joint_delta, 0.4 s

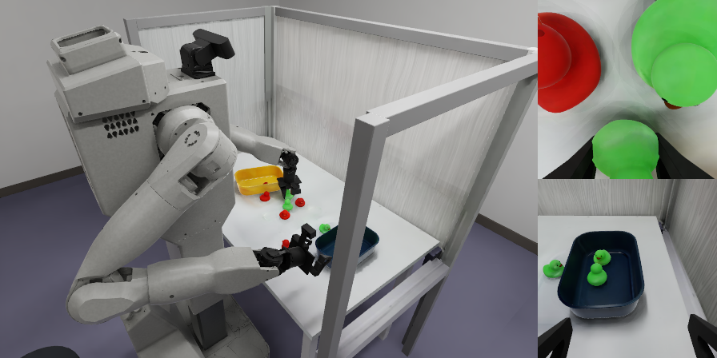R joints 55 1 -23 137 -12 -13 16, 282 -351 186, 94 -2 -34, -1 -100 2, 89. L joints 47 37 -77 -88 -25 31 73, 532 103 19, -1 0 -100, -94 33 1, 42. Camera -279 -844 966, 49 67 -56, 81 -59 0

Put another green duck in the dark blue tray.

L552491507419495563574466
